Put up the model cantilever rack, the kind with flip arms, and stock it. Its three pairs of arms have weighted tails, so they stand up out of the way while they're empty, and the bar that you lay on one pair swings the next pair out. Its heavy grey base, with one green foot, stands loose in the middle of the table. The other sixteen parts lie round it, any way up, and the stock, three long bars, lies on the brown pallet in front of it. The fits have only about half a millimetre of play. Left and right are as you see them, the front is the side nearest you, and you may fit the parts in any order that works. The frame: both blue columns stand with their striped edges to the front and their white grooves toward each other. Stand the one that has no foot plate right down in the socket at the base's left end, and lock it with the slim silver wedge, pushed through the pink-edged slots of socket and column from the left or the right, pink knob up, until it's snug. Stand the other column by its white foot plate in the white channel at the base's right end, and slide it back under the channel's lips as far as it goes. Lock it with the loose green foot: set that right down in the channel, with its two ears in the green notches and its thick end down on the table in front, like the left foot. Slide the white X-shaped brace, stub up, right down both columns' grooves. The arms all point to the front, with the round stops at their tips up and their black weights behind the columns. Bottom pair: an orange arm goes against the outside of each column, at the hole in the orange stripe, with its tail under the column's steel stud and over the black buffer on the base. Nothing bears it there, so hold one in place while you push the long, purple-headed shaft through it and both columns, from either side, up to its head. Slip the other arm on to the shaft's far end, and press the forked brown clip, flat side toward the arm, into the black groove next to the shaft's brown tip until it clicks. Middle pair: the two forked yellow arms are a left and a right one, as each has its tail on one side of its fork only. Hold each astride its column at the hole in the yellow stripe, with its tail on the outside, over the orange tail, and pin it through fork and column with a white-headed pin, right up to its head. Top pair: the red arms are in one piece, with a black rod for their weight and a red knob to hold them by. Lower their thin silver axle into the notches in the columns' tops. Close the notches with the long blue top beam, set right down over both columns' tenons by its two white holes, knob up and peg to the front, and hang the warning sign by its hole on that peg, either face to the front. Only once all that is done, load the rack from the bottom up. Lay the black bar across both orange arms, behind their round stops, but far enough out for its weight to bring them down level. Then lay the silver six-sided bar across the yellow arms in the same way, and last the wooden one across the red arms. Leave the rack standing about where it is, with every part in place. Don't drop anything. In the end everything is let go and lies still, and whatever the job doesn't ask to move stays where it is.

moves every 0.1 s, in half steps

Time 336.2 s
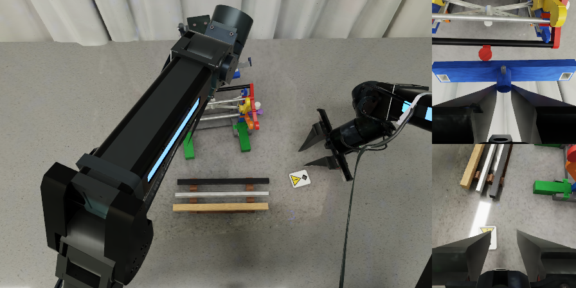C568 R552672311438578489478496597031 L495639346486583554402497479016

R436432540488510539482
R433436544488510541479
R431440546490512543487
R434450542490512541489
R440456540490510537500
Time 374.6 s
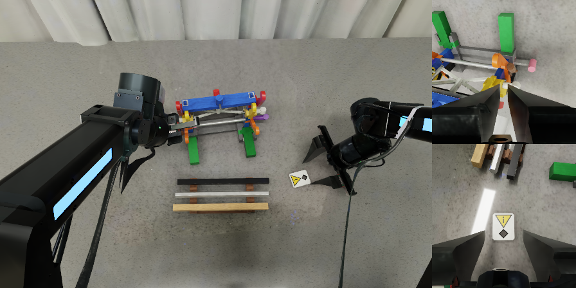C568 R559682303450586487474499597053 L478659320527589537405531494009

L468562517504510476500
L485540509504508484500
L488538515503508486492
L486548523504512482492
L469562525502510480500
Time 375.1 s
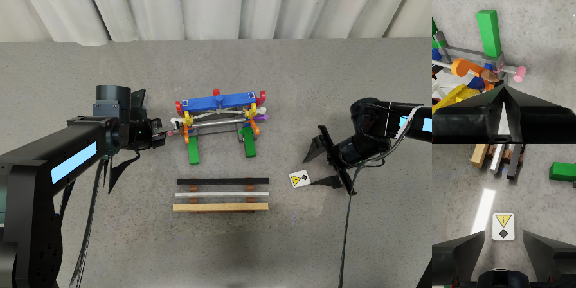C568 R559682303450586487474499597053 L472670323538585537409542497000

L484538517503508486500
L496530520503510488500
L500532524503512486500
L492540519501510488500
L493536513499510490500
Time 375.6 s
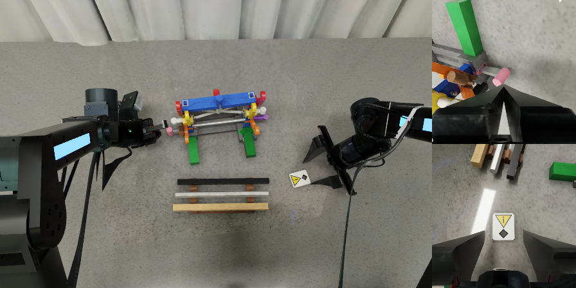C568 R559682303450586487474499597053 L467681329547581535414550501000

L501524512501510490500
L504520504499508492500
L508520503499508492500
L508518503499506492500
L508518501499506494500
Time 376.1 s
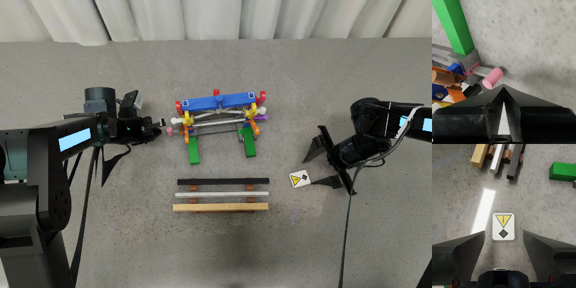C568 R559682303450586487474499597053 L466685332551579534416554503000

L508518501499506494500
L508518501499506494500
L508516499499506494500
L506510497499504494500
L507506495498504496500
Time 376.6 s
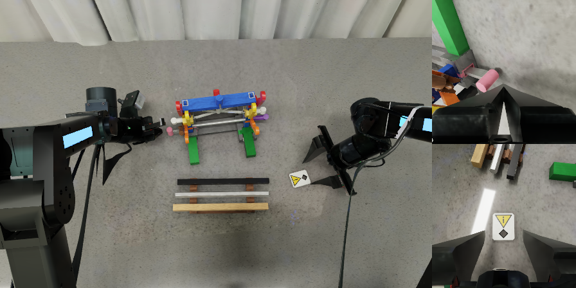C568 R559682303450586487474499597053 L466687333553578533416555504000

L507506493
L507506493
L507506493
L509506493
L507504495
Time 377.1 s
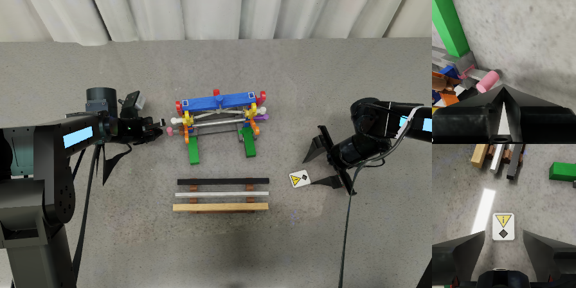C568 R559682303450586487474499597053 L467687333554578532417556504000

L504502496
L504502496
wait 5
L506500501
L512500503
L510500503
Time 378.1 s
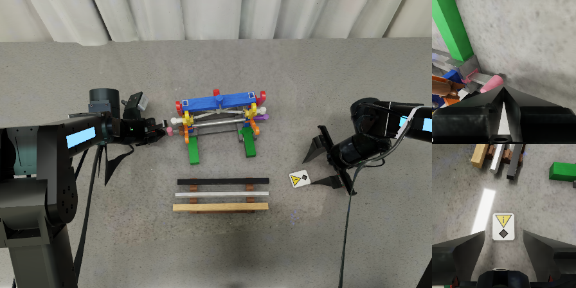C568 R559682303450586487474499597053 L469688332555578531417556505000

L508500503
L506500505
L508500503
L508500503
L512498503
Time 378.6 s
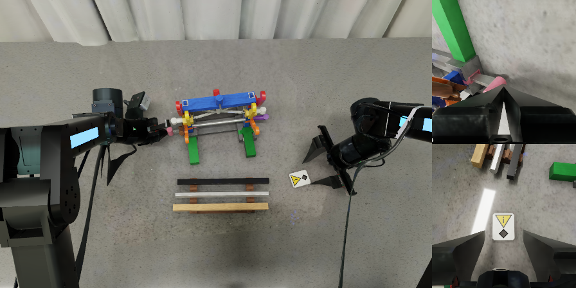C568 R559682303450586487474499597053 L469688333554578531417556505000

L516498504
L514496503
L514496501
L514494501
L514494501
L514494501
L514496501
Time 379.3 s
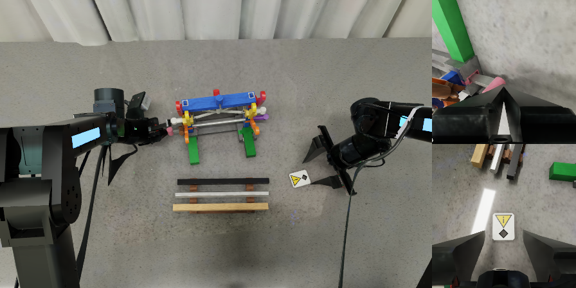C568 R559682303450586487474499597053 L470688333553579532416555503000

L514494501
L512494501
L512494501
L512494501
L512496501
L510496501
L508496499
L508496499
L508496499
L506496499
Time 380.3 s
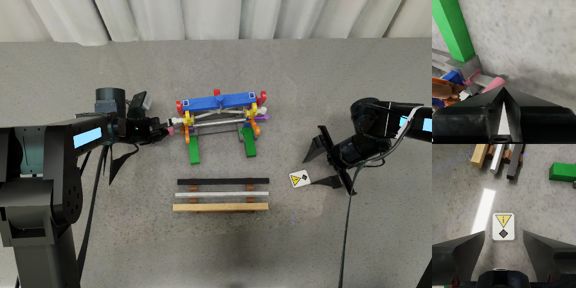C568 R559682303450586487474499597053 L470688333553579532416555504000

L506496499
L504498498
hold
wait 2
L482494496
L467490491
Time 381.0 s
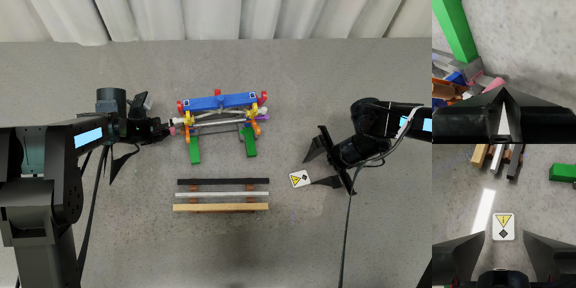C568 R559682303450586487474499597053 L471687333555577531418557505000

L467484473500500500514
L464484460499498506509
L460498474499494512505
L458504482500490516514
L460506480500490516515
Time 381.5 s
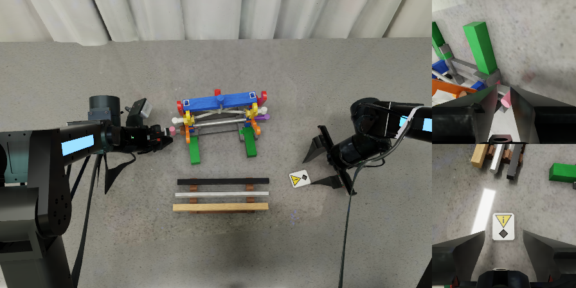C568 R559682303450586487474499597053 L473683324562574528422562508018

L462504482500490516509
L463506486500490516500
L465508489500490516500
L465508493498490516500
L462508494498488516500
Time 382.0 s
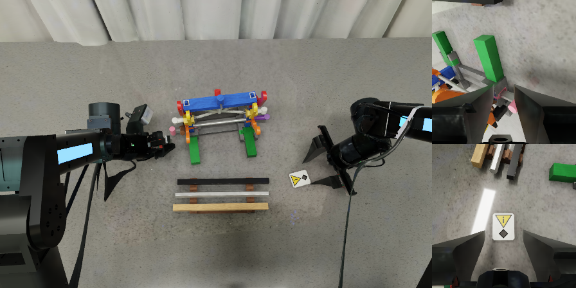C568 R559682303450586487474499597053 L474681320562573528422562509023

L463510492498488516500
L463510492498488516500
L462512498500488516500
L459512504500490518500
L457514506498490518500
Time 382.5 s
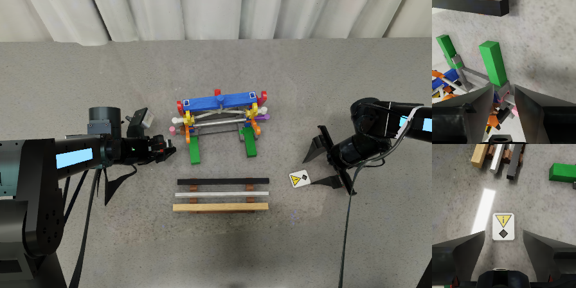C568 R559682303450586487474499597053 L475680317562573529422562509023

L457514506498490518500
L457514508500488518500
L457514508500490518500
L463512506499490514500
L474510503499494510500
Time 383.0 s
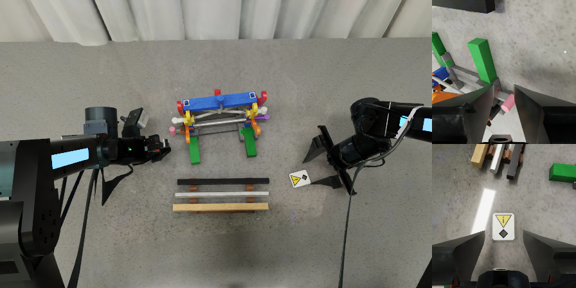C568 R559682303450586487474499597053 L471681318557576530419558506023

L486506503499496506500
L492502501
hold
hold
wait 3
R498514500
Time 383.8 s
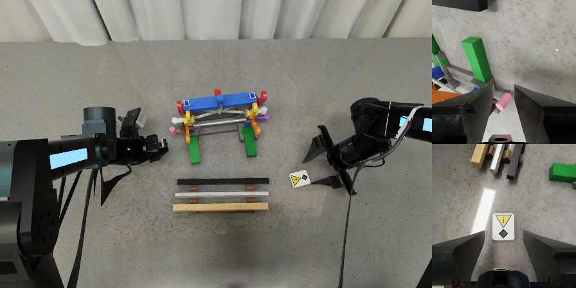C568 R559682303450586487474499597053 L470682318555578531418556505023

R494524499
R494524499
R496522498
R496520500
R496522500
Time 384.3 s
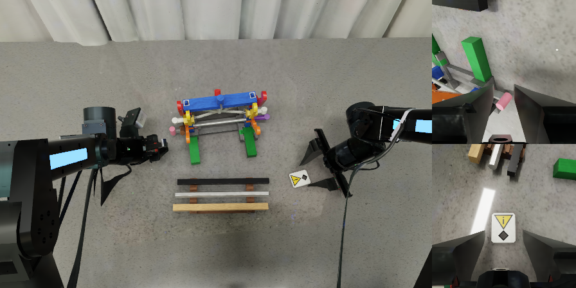C568 R558686303450586487474499597053 L470682318555578531418556505023

R496520500
R496520498
R496520498
R498516500
R498510500498500500460
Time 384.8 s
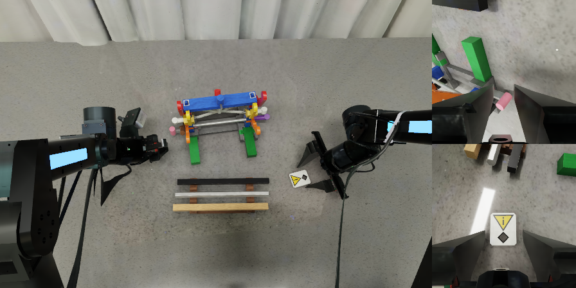C568 R557690303450586488474499596046 L470682318555578531418556505023

R498506498498500500460
R498506496498500500461
R498506496498500500464
R498506496498500500464
R498504498498500500464
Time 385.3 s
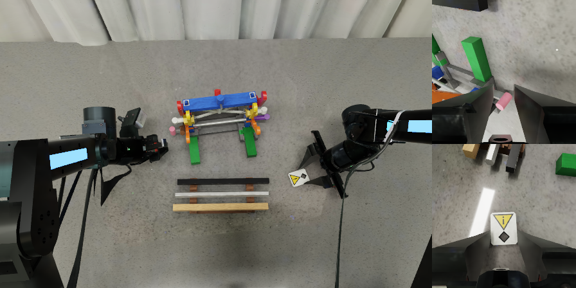C568 R557690304450586488474499596037 L470682318555578531418556505023

R500504498
R500504498
R500504498
R500504498
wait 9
R498484500502498498490
R494466499
R480450502509490495490
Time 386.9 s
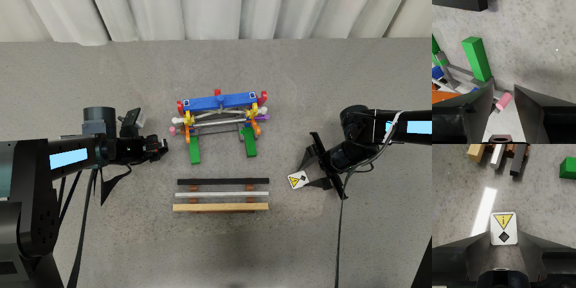C568 R557689302451586486473500596037 L470682318555578531418556505023

R469438511517484492490
R459438512523478488490
R457442512525474486490
R458446518528472485490
R458448520528472485490
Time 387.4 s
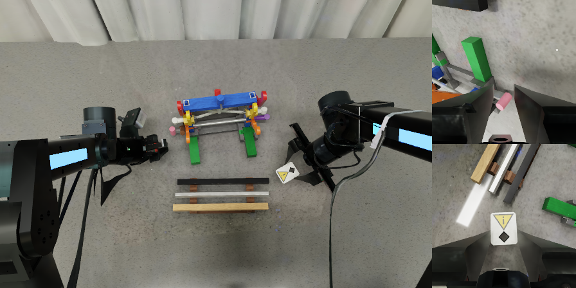C568 R546676304464593493453488587037 L470682318555578531418556505023

R460452520530472485490
R460454520530472485490
R462454522530472485490
R461454524530472485490
R461456524530472485490
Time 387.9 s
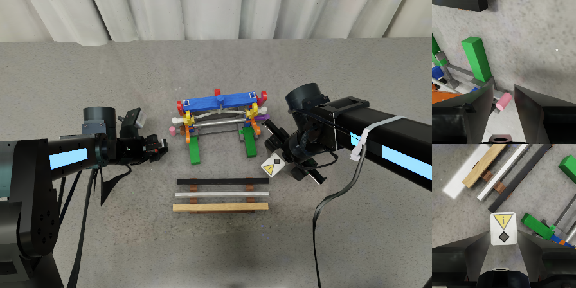C568 R536669306475597503434481572037 L470682318555578531418556505023

R462456522532472483490
R461456524532472485490
R463456527532472485490
R463456529532472485490
R463456529532472485490
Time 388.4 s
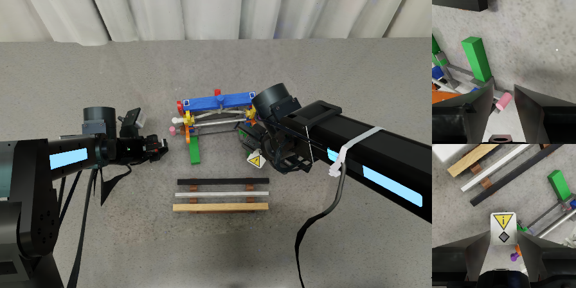C568 R526662309487597521415478548037 L470682318555578531418556505023

R463456529532470485490
R463458531532470485490
R463458531532472485490
R463458531532472485490
R463460531532472485490
